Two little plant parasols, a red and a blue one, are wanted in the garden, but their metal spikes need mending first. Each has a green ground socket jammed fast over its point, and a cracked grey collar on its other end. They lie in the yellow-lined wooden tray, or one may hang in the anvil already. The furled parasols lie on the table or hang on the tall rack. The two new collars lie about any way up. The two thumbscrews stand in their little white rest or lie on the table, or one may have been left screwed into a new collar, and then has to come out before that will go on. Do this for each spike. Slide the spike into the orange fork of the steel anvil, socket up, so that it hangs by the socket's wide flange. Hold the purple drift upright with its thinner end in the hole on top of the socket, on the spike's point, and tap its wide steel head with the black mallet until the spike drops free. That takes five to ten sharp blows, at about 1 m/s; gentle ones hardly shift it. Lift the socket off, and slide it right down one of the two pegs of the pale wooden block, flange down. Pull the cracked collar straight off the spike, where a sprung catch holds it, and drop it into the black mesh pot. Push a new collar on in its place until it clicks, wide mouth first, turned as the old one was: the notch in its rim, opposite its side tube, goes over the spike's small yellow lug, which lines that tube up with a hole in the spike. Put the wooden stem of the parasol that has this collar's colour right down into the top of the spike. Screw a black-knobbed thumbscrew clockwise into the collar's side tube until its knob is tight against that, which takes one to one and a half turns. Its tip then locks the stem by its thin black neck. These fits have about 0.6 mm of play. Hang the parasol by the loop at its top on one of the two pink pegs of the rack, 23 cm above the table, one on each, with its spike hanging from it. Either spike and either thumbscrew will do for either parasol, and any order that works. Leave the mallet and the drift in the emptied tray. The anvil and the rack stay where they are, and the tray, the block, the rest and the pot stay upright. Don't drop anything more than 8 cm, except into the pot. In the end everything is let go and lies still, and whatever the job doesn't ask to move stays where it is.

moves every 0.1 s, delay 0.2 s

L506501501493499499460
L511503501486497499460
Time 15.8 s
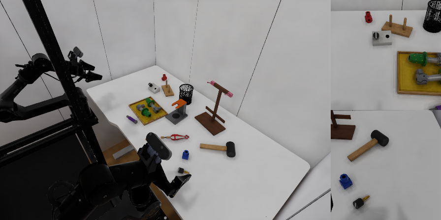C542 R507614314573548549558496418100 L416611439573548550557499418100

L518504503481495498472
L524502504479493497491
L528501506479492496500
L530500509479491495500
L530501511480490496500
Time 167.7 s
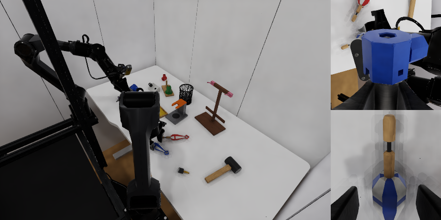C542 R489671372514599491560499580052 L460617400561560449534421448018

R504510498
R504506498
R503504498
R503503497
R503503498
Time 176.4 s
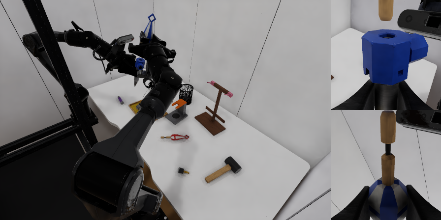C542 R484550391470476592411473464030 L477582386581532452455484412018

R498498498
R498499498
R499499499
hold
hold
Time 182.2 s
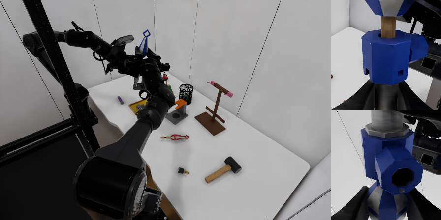C542 R479562390469476592411475463039 L477582386582532452455484412018

R505492499 L497506497501502503490
R504493499 L497506498501502503490
R503493499 L498505498501502503490
R506495493 L498504498
R508496487502502500500 L499502499
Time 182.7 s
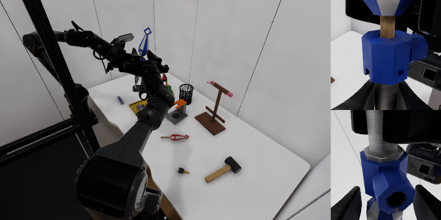C542 R478563391468477592411474463047 L477581387582531452455484412018

R512502477501503500500 L500502499
R514510469499503500500
R522518478494508502500
R527521490491512503500
R532523499489516505500
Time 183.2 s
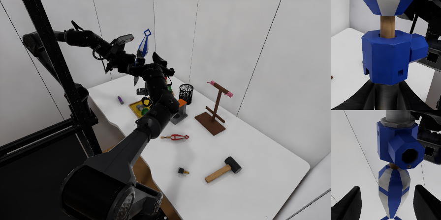C542 R484563384473475593409474467047 L477582386581533451454484413018

R537525503488519506500
R538528503488519507500
R538530502488519508500
R536531499488519509500
R536532497488519510500
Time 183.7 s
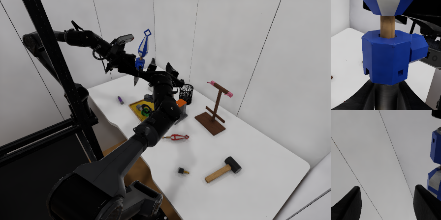C542 R496571383494487599407465489047 L477582386581533451454484413018

R533534495488518511500
R530535493488517512500
R526538492487516513500
R523540491487516514500
R519543489487515514500
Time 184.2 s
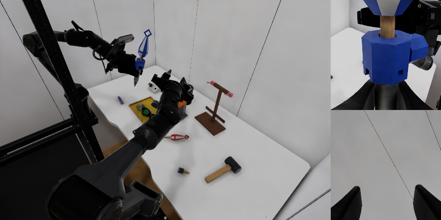C542 R509581382516502599412455515047 L477582386581533451454484413018

R517544488487514513500
R513546487487513514500
R510548487487513515500
R506537490490510512500
R503539489490509512500
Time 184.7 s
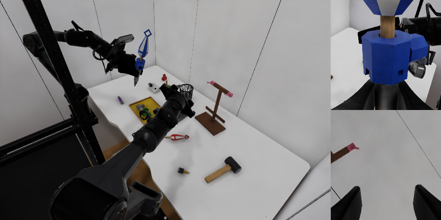C542 R517598378534524591428444541047 L477582386581533451454484413018

R501543488488510513500
R500537490490508510500
R499539488489509511500
R496544486488509512500
R497537488489507508500
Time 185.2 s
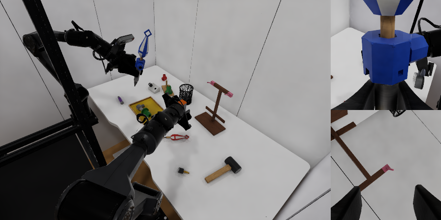C542 R517611375539539584443439555047 L477582386581533451454484413018

R496539486487508508500
R494542484486509509500
R495535485488507508500
R494537482487508508500
R492540480484509508500
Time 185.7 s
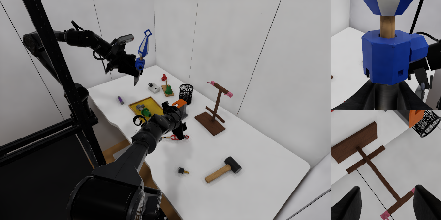C542 R515624371540555573457441568047 L477582386581533451454484413018

R494533482486508505500
R495533479485509504500
R495536475483511504500
R495537472481513503500
R496537469479515502500
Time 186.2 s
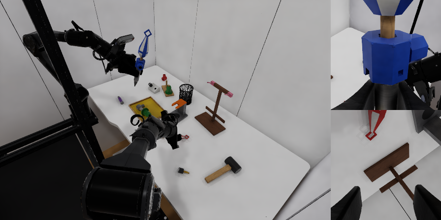C542 R511636366540570559469449580047 L477582386581533451454484413018

R499532468479515499500
R501527469479515498500
R502522470481515496500
R502519473482515495500
R502517475483515495500
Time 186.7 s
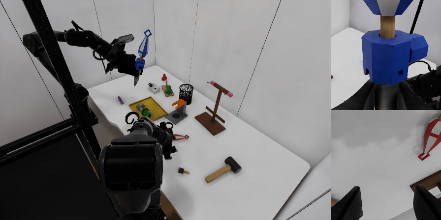C542 R509649356546583531486472595047 L477582386581533451454484413018

R503515478485515496500
R503510483489511497500
R502509485491509497500
R501508487492508497500
R502508488493508497500
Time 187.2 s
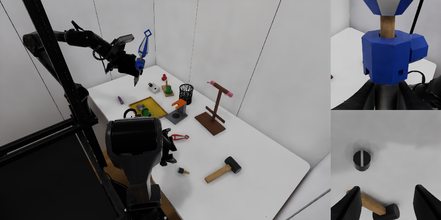C542 R509656348552585506503491599047 L477582386581533451454484413018

R502506489493507497500
R502505489494506497500
R502503491495504498500
R502503491495504498500
R502504490494505498500
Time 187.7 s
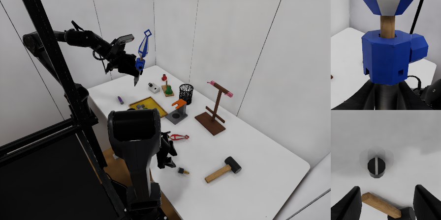C542 R509660345553585496512497599047 L477582386581533451454484413018

R502503491495504498500
R502501492496503498500
R503499493497502498500
R503498494497501498500
R503498494497501498500
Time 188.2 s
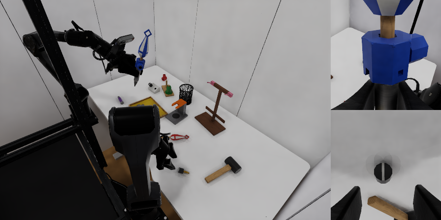C542 R509662344553585492515500599047 L477582386581533451454484413018

R503498494497501497500
R502498495498501498500
R501499497
hold
hold
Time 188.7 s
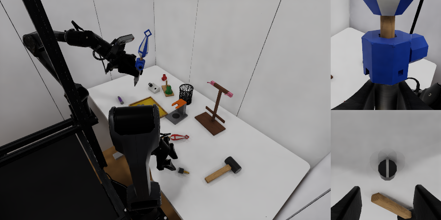C542 R509661343554584489517502599047 L477582386581533451454484413018

hold
R507510499
R512518498
R514523499
R512522500501498500500
R510519500
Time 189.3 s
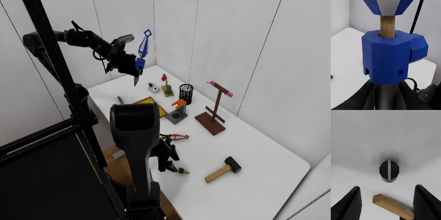C542 R512664342555583488518502598047 L477582386581533451454484413018

R508516500
R505511499
R504510499
R504509498
R504510498
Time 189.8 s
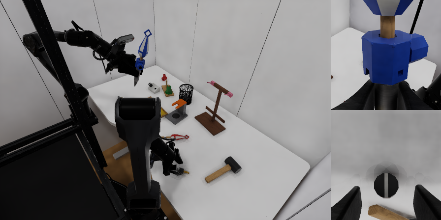C542 R515670342556582489518501598047 L477582386581533451454484413018

R504510498
R504511498
R502508498
R500506498
R499504498
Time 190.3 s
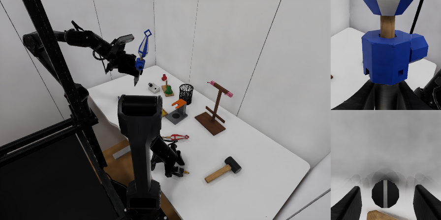C542 R517673342556582489518501598047 L477582386581533451454484413018

R499503497
R499503497
R499503498
R499502499
hold
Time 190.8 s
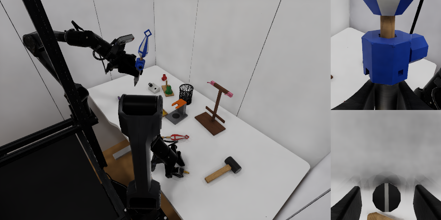C542 R518673341556582489517501598047 L477582386581533451454484413018

hold
hold
hold
R501500500500499500460
R500500500500499500460
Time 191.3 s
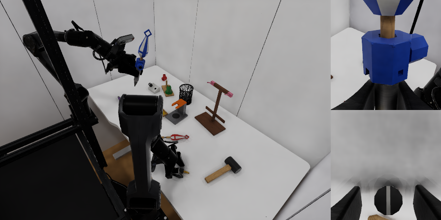C542 R517674341555583489517501599047 L477582386581533451454484413018

R500500500500500500468
R500500500500500500480
R500500501500500500480
R500500500500500500480
R500493501 L498505500502502502490
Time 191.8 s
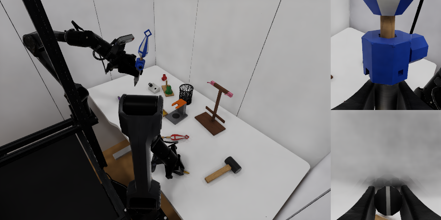C542 R517674341555583490516502599021 L477582386581533451454484413018

R500487501500501499490 L497510500503505505490
R498473503501500499490 L495512498504508506490
R498461505502499499490 L494512495504510506490
R498466506 L494509494503508504490
R492470514504492500490 L494509494503509503490
R485472523507486501490 L495511495503510504490
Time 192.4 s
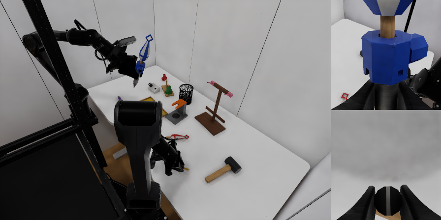C542 R517666342555583491516500599021 L476585386576539448449485415018

R479471527508482502490 L495514495504511504490
R476472527507480502490 L495517494504512505490
R474473524506479502490 L495517494503511504490
R472474522505478503490 L496517495502510504490
R473474520505479503490 L496515496501509504490
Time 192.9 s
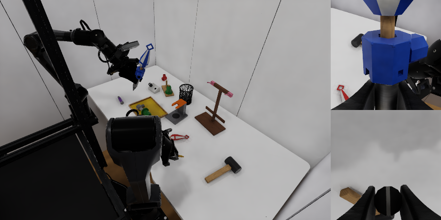C542 R510656350552585511494491599021 L475590386568546442441487421018

R473475518506480503490 L496516497501508504490
R474475518507481502490 L496516497500507504490
R473474518508481502490 L496516497499507504490
R473472519509480502490 L495518498499506505490
R472471519510480503490 L494519498499506505490
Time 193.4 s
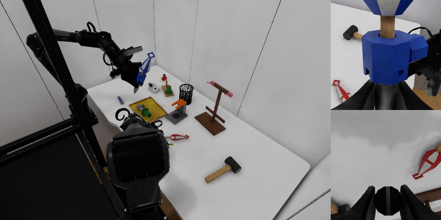C542 R501649356544585529469484594021 L475595386561549438435488425018

R472470519510481502490 L494521499498506505490
R471469520511481502490 L494522499497507505490
R470467519512480501490 L494521499496507505490
R469464519513478501490 L494519499496506505490
R469464518513478499490 L492523500494506506490
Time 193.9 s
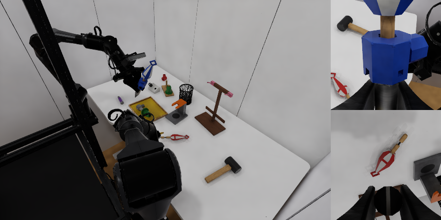C542 R490638363532581549444474579021 L476602388556552435431485429018

R470464517513479498490 L491528502493506506490
R471466516512480497490 L491527502493506506490
R471466515512480497490 L491523501493505505490
R471467514511480495490 L491518500493504503490
R472469513510481495490 L491514498493503503490
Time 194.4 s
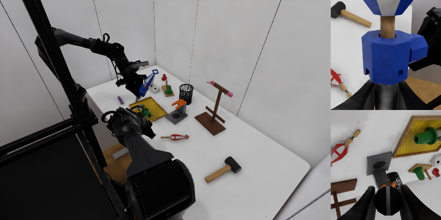C542 R480628368518573567425466557021 L475612391550552431430478432018

R476473511509484495490 L491510497494503502490
R482478510507488497490 L491511497494503502490
R486481510506491498490 L490512497494504502490
R489483510506492498490 L489512497494504502490
R490485509505493499490 L490510496494503502490
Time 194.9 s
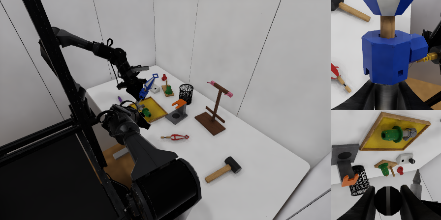C542 R472621372508566575413468537021 L474618393549551429430474434018

R491487509504494499490 L490508495494503502490
R492488508503496499490 L491505494494503502490
R494490509503497500490 L491504494495503501490
R495491511503498500490 L491504494495503501490
R496491512503497500490 L491505494495503501490
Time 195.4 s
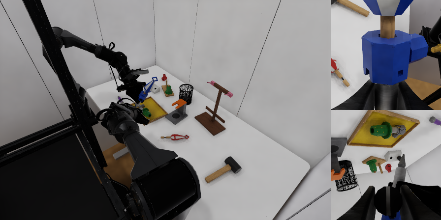C542 R469618374504563577409470530021 L473622394548550427430471434018

R496491510503498500490 L492503494495503501490
R497491507503498500490 L492500493495503501490
R496492505 L493498493495503501490
R497491505 L493498493495503501490
R497491505 L493498493495503501490
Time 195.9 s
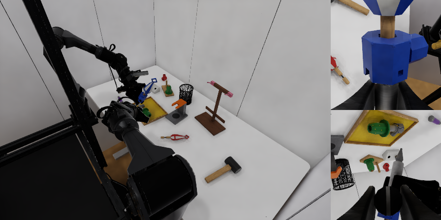C542 R469618376504563578409470528021 L472624395548549427430471435018

R497492505 L493498493495503501490
R497494504 L494499494496502501490
R498496502 L496500496
R499498501 L498500498
hold
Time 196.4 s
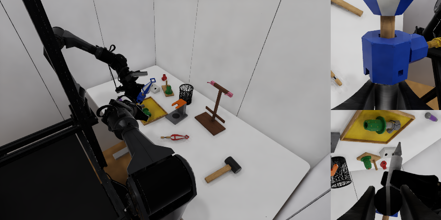C542 R468616377502562579409469527021 L471624393546547424429468437018

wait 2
R500500503
R500500505
R501499505
R501499504
R501500503
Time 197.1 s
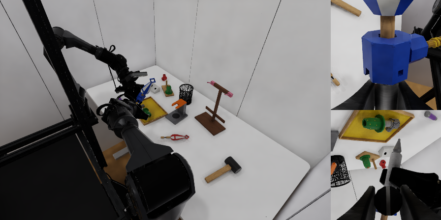C542 R468616378503561579409469527021 L471624393546546424429467438018

R500501503
R500501503
R500501502
R501501503
R501501504
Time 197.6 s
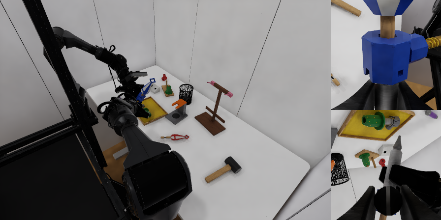C542 R469616380503561579408470526021 L471624393546546424429467438018

R501500505
R501500505
R502500506
R502501507
R502501508
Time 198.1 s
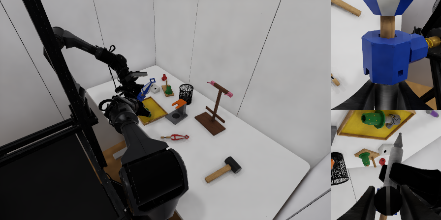C542 R469616382503561579408470526021 L471624393546546424429467438018

R502500508
R502500508
R501500506
R500500503
hold
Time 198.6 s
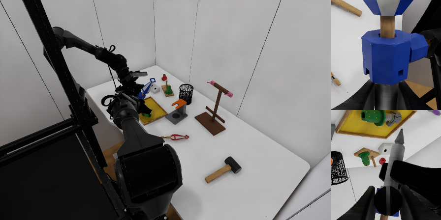C542 R470616385503561579408470526021 L471624393546546424429467437018

hold
hold
hold
hold
R500500500
hold
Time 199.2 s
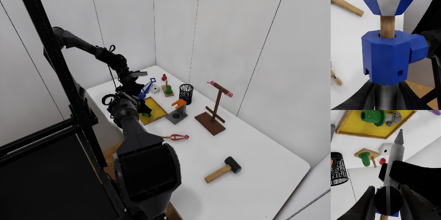C542 R471616386503561579409470527021 L471624394546546425430468437018

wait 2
R500500500500500500520
R500500500500500500520
R500500500500500500515
L502500503
R501501498 L502501504
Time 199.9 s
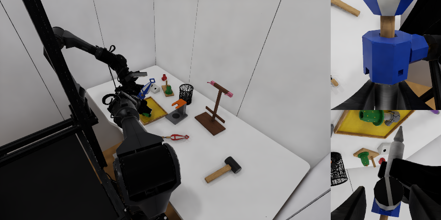C542 R470616386502561579409469526039 L470624392545546423428467438018

R501501498 L502501504
R500497493 L508498510501494500490
R499493488 L514495516501490500490
R498486480501499503500 L518491518501488499490
R497479473503499507500 L520487518501487499490
R495479481507498512500 L518485515502487498490
R494484491509498515500 L516484513503487497490
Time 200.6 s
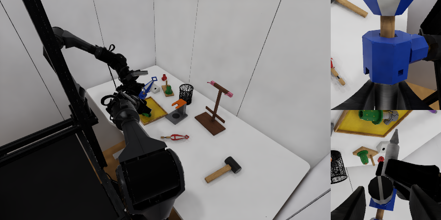C542 R470612383501560580409467525040 L473623395549547427433467434018

R494487500511498517500 L512484511503488497490
R494485504513498518500 L508484509503489497490
R496484504514499519500 L503482510503489497490
R497485504514500519500 L498480512504487496490
R499490504513500519500 L494482513503487497490
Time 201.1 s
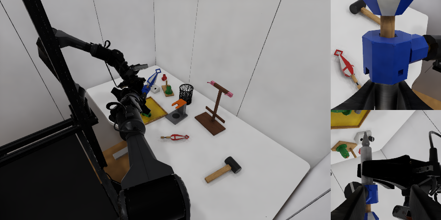C542 R468604381488546588418445517040 L476617399561547436442471424018

R501495504512501520500 L492485514502488498490
R505496504513502521500 L493488513501489498490
R508495505513504522500 L494489513501490498490
R512488505515505520500 L497488512501491498490
R516482506516506517500 L499486511501492497490
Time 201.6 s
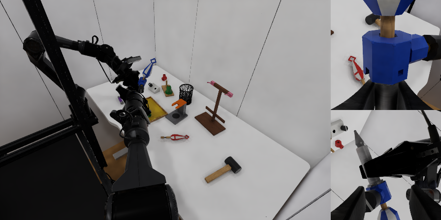C542 R469601384480524595434425506040 L473610402570545445451474417018

R518478505515506513500 L501479508501492495490
R518475504515506510500 L503471505502493492490
R512485502510504507500 L504476505502494493490
R506495500505502504500 L505484505501496495490
R502502499 L505491505501497497490
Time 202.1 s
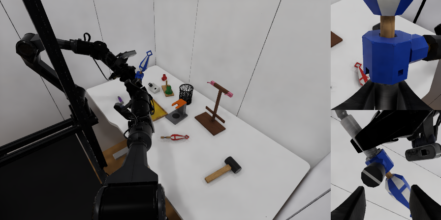C542 R475592386485499599449414492040 L471603403576541450456476413018

R501505499 L505493505501497498490
R501505499 L505494505501497498490
R501505499 L505493505501497498490
R501504500 L504495505501497498490
R501502500 L502497503
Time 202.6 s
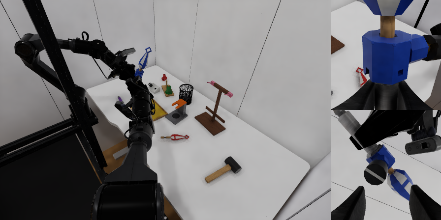C542 R476591386486496599451414490040 L472601403578540451457478413018

hold
hold
hold
hold
R499501502502500503500
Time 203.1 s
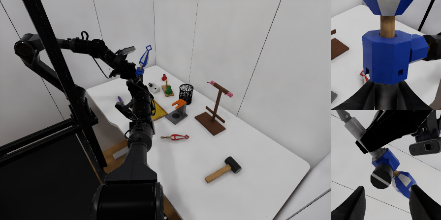C542 R476591386487497599451413490040 L472600404579539453458479412018

R498502504504500505500
R497504508509500509500
R496506511512501512500
R495501513511500509500
R497496512507501504500
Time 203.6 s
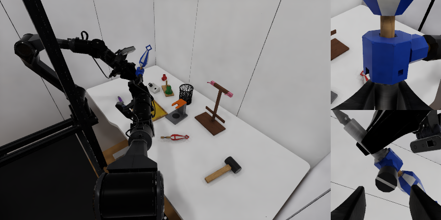C542 R476593388488491599458410486040 L472600404579539453458479412018

R497494511504500501500
R495493510
R496491510
R496491510
R496491510
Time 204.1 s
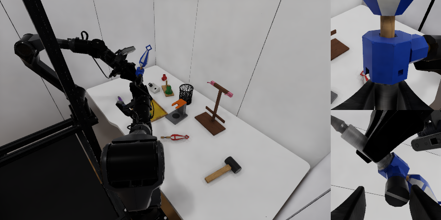C542 R476595393490484598464409482040 L472600404579539453458479412018

R496491508
R496492505
R497493503
R497494502
R497493502
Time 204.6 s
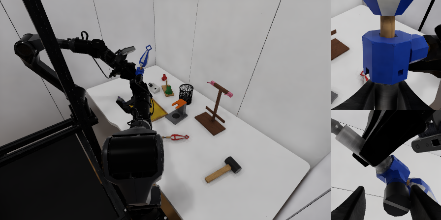C542 R476594396490484598464409481040 L472600404579539453458479412018

R497493502
R497494501
R498497500
hold
hold
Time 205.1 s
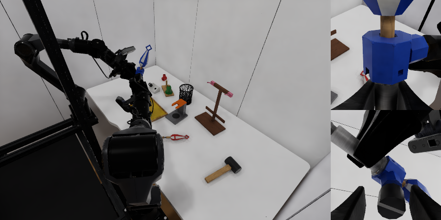C542 R475593396490482598464409480040 L472600404579539453458479412018

hold
R500499500501500500460
R500499500501500500460
R500499500501500500476
R500501500500500500479
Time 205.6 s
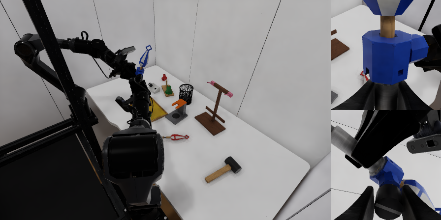C542 R475592396489482598464409479024 L472600404579539453458479412018

R500501500500500500479
R500501500500500500479
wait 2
R499498500493498499490
R499496500486496498490
R499497500484493521490
R499498500486492543490
R499499500488493560490
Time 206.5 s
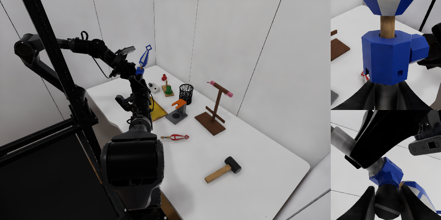C542 R475592396487489599466407485022 L472600404580539454459479411018

R500498500489494566490
R500498500490494568490
R500498500490494569490
R501498501490494569490
R501498501490494570490
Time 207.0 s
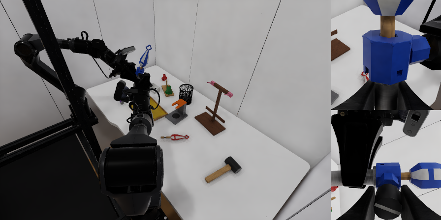C542 R475592396486492599546411499022 L472600404580539454459479411018

R501498501490494570490
R501498501490494570490
R501498501490494569490
R501499501490494569490
R501499502490494569490
